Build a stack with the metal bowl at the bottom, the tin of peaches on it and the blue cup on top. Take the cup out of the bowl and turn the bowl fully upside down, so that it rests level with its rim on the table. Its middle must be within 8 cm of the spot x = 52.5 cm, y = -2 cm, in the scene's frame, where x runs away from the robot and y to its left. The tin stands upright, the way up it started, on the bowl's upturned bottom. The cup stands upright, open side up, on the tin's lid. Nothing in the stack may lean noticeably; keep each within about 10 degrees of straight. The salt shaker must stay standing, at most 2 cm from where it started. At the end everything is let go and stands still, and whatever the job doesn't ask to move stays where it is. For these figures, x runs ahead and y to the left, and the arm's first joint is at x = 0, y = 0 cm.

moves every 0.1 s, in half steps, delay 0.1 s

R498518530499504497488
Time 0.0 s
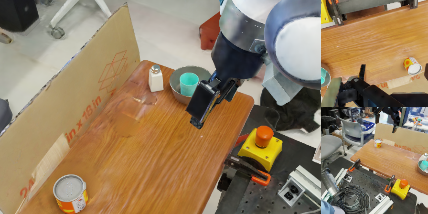C549 R528629360479598500438487423088e634525297

R499534560500506496488
R496558602499510491491
R493574636498512488500
R491584657499512487500
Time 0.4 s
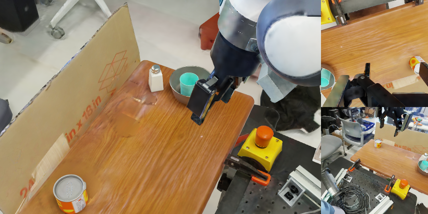C549 R528635369480598501433487427076e626523303

R486590668498512484500
R485594670499512482500
R483594671499512482500
R481594670498512484500
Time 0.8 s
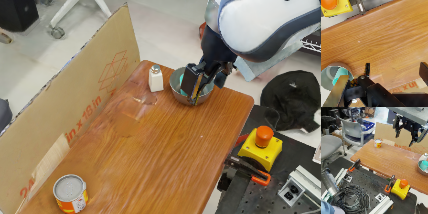C549 R528647391487599501427491433076e607521317

R482592668500512485500
R480592667499512487500
R478592666498514488500
R478590662496512488500
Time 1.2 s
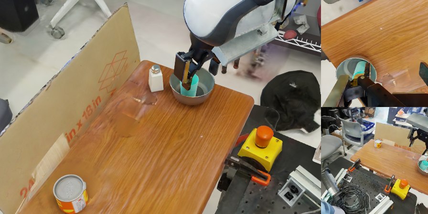C549 R528658410493600501422496438076e590526331

R479588658496512490500
R481572629496510490500
R482556601496506494500
R483532562495502496500
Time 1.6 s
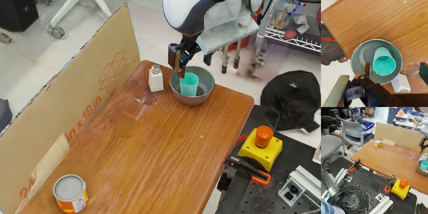C549 R527670430499600502417500444076e577536345

R486514533
R489500517
R492494508
R496492505
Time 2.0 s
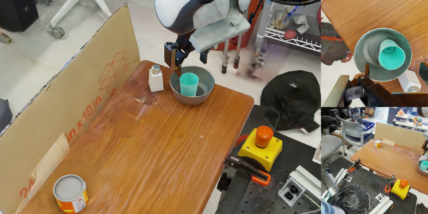C549 R526674436501600502417502444076e573541350

R497494503
R498496504
hold
hold
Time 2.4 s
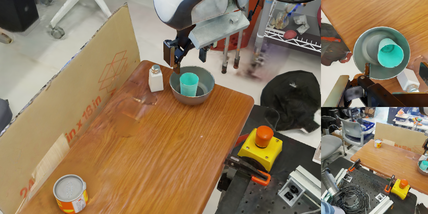C549 R525673436500600500417500444076e573541350

hold
hold
hold
hold
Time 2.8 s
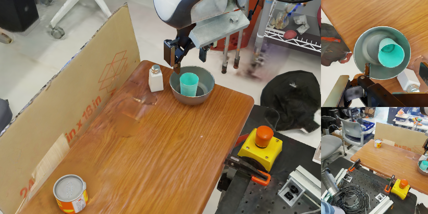C549 R525673436500600500417500444076e573541350

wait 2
R498524499
R498548499
R497562501
R494566504
R491562507
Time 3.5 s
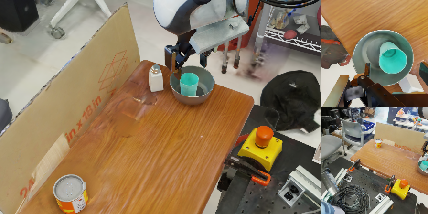C549 R526680435501600498417500444076e571544352

R491554507
R491544507
R493538506
R491524505
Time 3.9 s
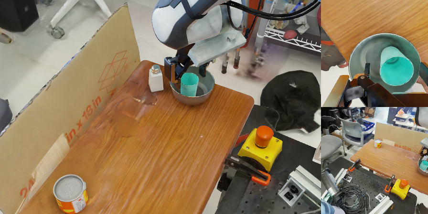C549 R526687435502600498417501444076e568548354

R491514505
R491504505505500504460
R491502505505500504460
R492502503503500503460
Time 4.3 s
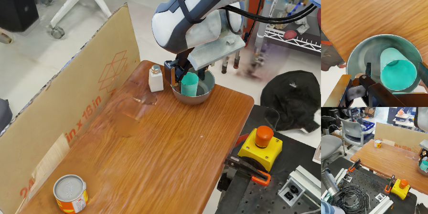C549 R525688436501600499417501444063e568549355

R498504499501500503460
R503506499500500500460
R503506497500500500460
R504474500500500500460
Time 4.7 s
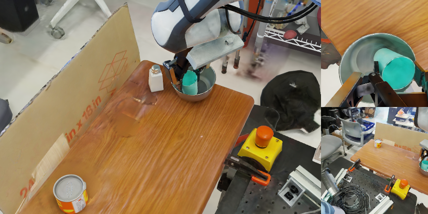C549 R525688436500600500417500444053e568548355

R506440500
R493398495500510500490
R483360484500518500490
R454374459499540497490
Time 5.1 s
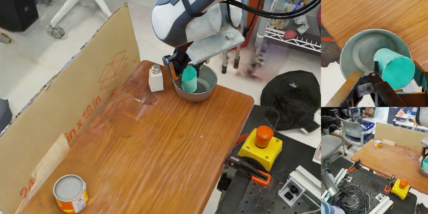C549 R523680438498600500416499446053e569546353

R429402438500558496490
R410450421499568493490
R403486416499574491490
R403510420499578491490
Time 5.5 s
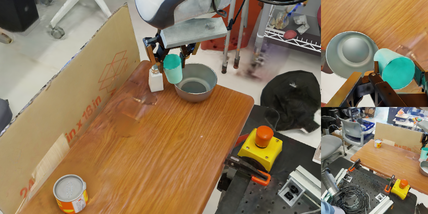C549 R509669428497600500404497473053e568541346

R405522427499580493490
R403532436499580493490
R397540440499580493490
R397548446500578494490
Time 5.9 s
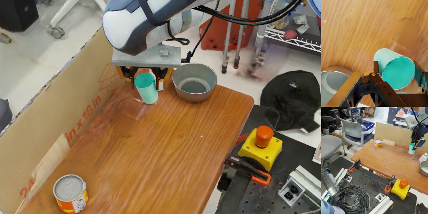C549 R496673417498600500400498506052e562544341

R399552447500576494490
R424558464500558494490
R448560480502542496490
R472546499502528496490
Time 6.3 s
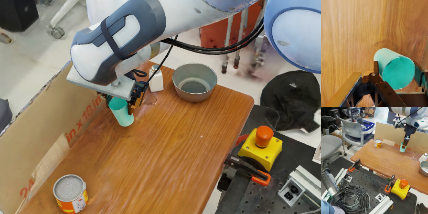C549 R481683407499600499408500538052e552551338

R487532510503518497490
R491520511503512497490
R492514510503508499490
R491506507503508499490
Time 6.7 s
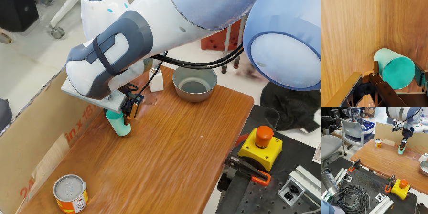C549 R481688407500600499410500543052e549555339

R493506506503508499490
R493506506503506499490
R494506504503506499490
R494506504503506499490
R494504504503506499490
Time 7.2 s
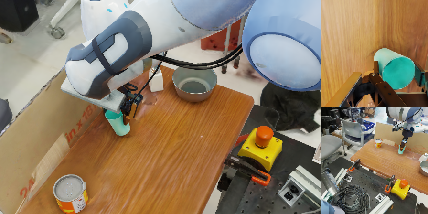C549 R480688407499600499410500543052e549555339

R496504505501506498490
R497504503
R499504502
R500504500
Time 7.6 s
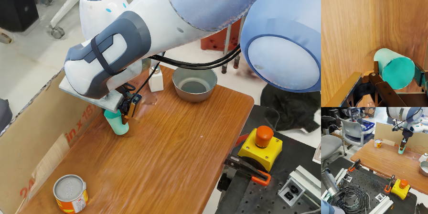C549 R479689408499600500411499545052e549556339

R503504499
R503504497
R503504497
R503504497
R503504497501500498524
R503504497501500498524
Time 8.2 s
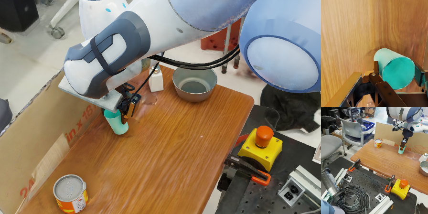C549 R479689408499600500411499546052e548556339

R503504497501500498524
R502500496501500498517
R498460499501500498507
R498422499
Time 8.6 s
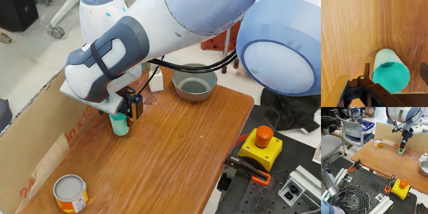C549 R480690408500600500411500546077e548556338

R520388504508506497460
R546364504515514491460
R588386507528524484463
R621420505537534479473
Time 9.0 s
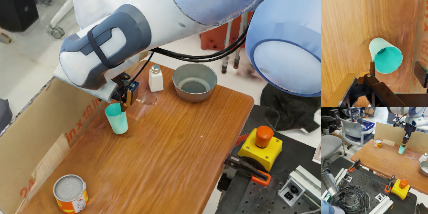C549 R479678413501600508413497550058e549552334

R644466502544538477483
R650496504551540478493
R650512509553540477500
R647516512553542477500
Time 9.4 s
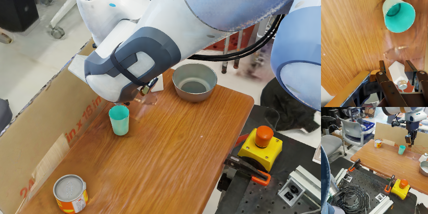C549 R499671417518593532426492567036e550547320

R643518521555542478500
R640520528557540478500
R630518531555536478500
R623518532551534478500
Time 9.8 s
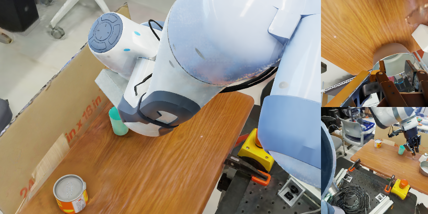C549 R518673420537579549442479578036e545553308

R597514528541526480500
R577510524530520485500
R555504514518512488500
R539500505508506492500
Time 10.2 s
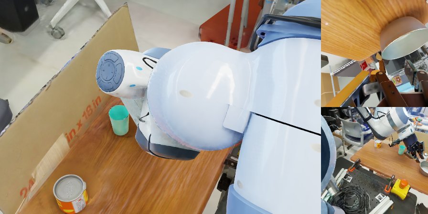C549 R529676424548566558449467579036e538563300

R527498498500504494500
R522498494
R518500493
R519502491495502496500
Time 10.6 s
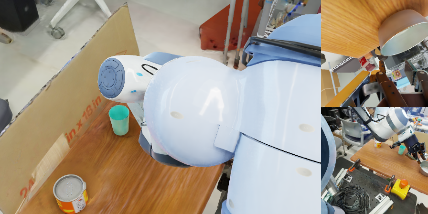C549 R530675425549564559449466579036e537566298

R519502491
R515502491
R509502493
R503502493
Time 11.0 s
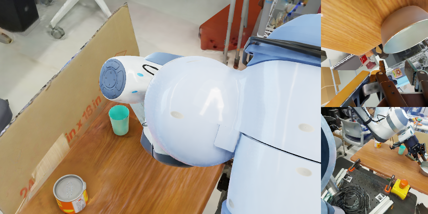C549 R532675425551563559449467579036e537566298

R500502494
R498502495
R499504497
R499504497
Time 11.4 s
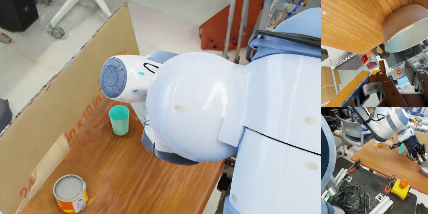C549 R532675424551564558449468580036e538564299

R500504500
hold
hold
hold
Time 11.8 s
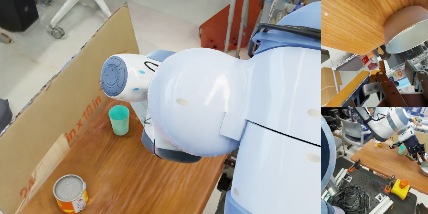C549 R532675424550565557449469580036e538564300

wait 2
R514516523
R530534543
R538560555
R539582562
R530578554505496498500
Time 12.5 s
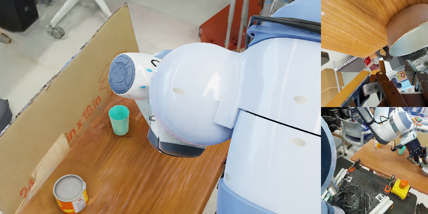C549 R536680427551566555451469582036e537565303

R518568545505496498500
R504544532507496499500
R494526524506496500500
R490512518506498500500
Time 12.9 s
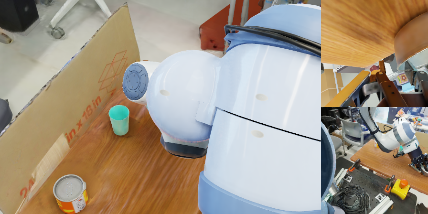C549 R541689431551566555450470581036e534571309

R491508516
R492506514
R496506514
R497506512
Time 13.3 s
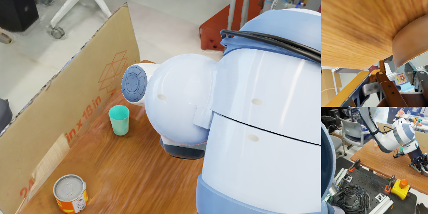C549 R540689432551565556450469581036e533573309

R500506511
R499502508
R500498504
R499496502
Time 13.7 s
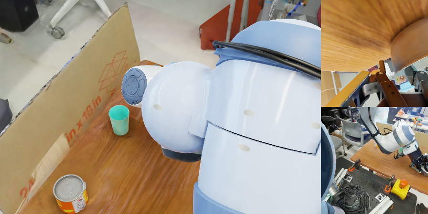C549 R540691433551564557450468580036e532575309

R500494500
R500494500
R501496498
R500496496
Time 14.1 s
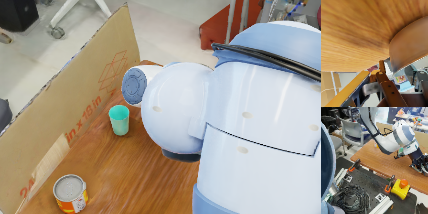C549 R540690434551564558450468580036e532576309

R500498496
R500498496
R500498496
R500498496
R500498496
R502498496
R502498496
R503498497
R503498497
R503500497
R503500497498500499465
R502500496498500499465
R502500496498500499468
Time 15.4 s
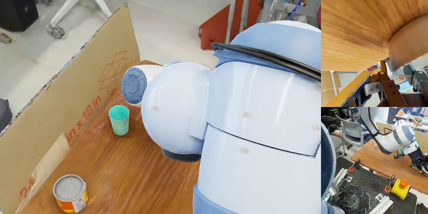C549 R540690433550564558450468580022e532575309

R501500498498500499478
R501500498498498499488
R501500498498498499493
R500500500500500500493
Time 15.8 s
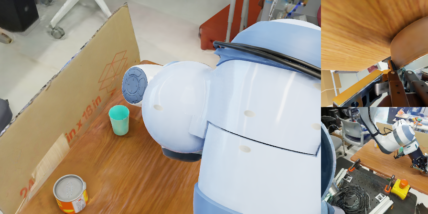C549 R540690433551564557449468580008e533575309

R498500499500500500493
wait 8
R497474501497492492493
R498446499494482484493
R493412495490468472493
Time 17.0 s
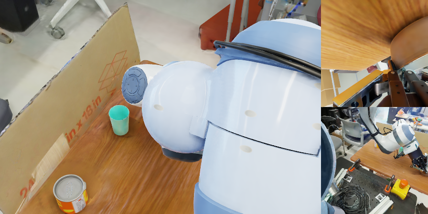C549 R539689433550564558447470579007e533574308

R493390486485458463493
R487394475482452455493
R483406467480450450493
R479420461479448448493
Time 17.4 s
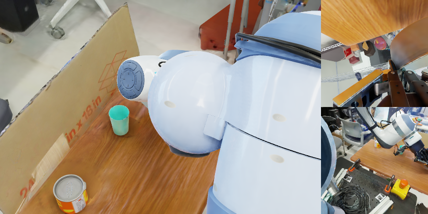C549 R536675433548559564428485568007e536568302

R475430461479448446493
R471436460480448444493
R467440460481450442493
R461446458484450441493
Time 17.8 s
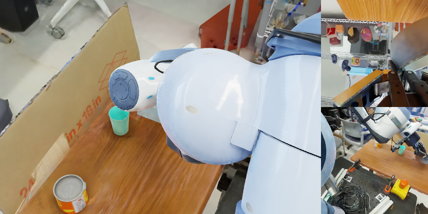C549 R531665426545553572411517543007e541561294

R458450456484450439493
R456456455486450440493
R454462455487452438493
R451468456488454436493
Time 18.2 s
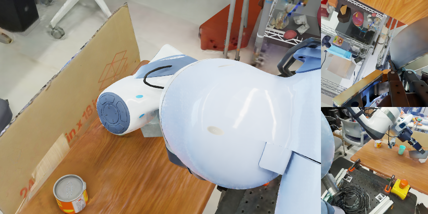C549 R524660419540547579413547517007e544558287

R449474455490454437493
R444482453490456435493
R442486452490456435493
R438488450493458434493
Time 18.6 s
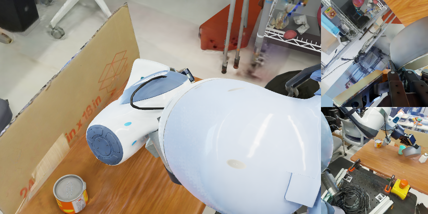C549 R517658411535540585431572495007e547557282

R435488453496458433493
R432490454496458431493
R432492456498460432493
R433498457499460430493
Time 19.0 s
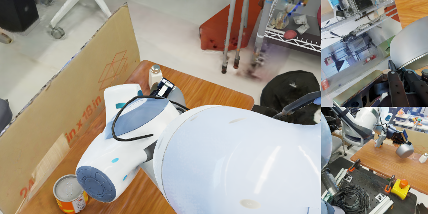C549 R508658403529533590462590479007e548558279

R435502458501462431493
R436508460503462430493
R437514463506464429493
R440520468509464428493
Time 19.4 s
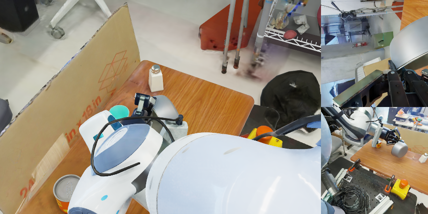C549 R501660395522527594499596473007e548559276

R443526472511464427493
R447532478514466426493
R449538481514468426493
R455550488516468426493
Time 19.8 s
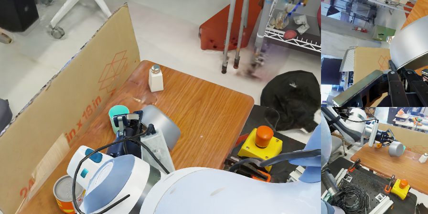C549 R495664389514519597538590477007e547564274

R459560494518470427493
R468568504517474433493
R474574511517478440493
R479570515515484459493
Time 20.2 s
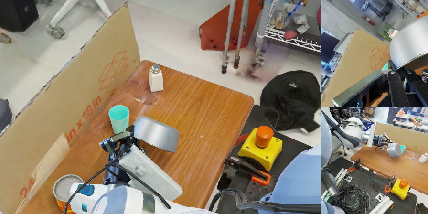C549 R492672386507512599565574486007e544571272

R482562516512488472493
R483550515511492485493
R483540515508494492493
R486528514506496496493
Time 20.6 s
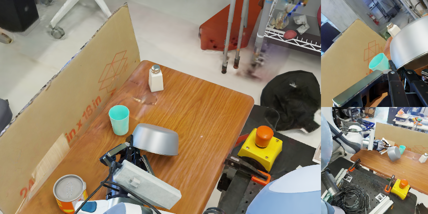C549 R491680386503508600576565492007e541580271

R488518512505496498493
R491514511505498498493
R491512511
R494510510
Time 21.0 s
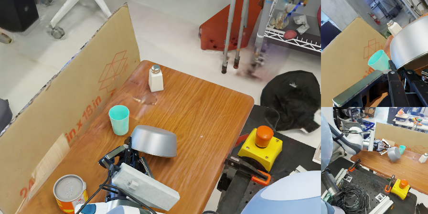C549 R490681387503508600576564493007e540582271

R494510510
R495510511
R495510507
R497508503
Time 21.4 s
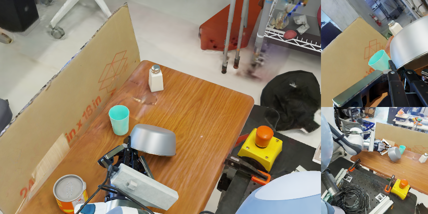C549 R489682388502505600577564495007e540583272

R498506499
R499506497
R501506498
R501506498
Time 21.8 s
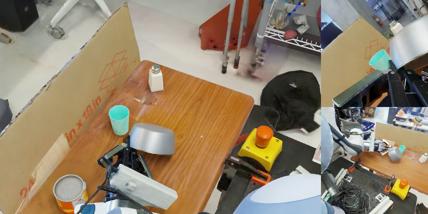C549 R489682388502505600577563495007e539584272

R501506498
R501506498
R501506498
R501506498
R501506498
R501504498
R501504498
R501504498497500501521
R501504498497500501521
R501504498497500501520
R501490503502500501510
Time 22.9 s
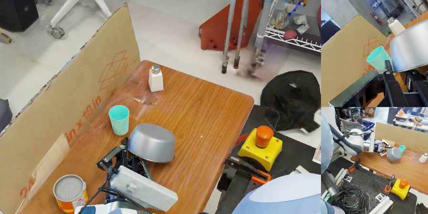C549 R489684387502507600577564494023e539584272

R500494496494500500500
R500506485485500500500
R500514474477500499500
R506518466472502499500
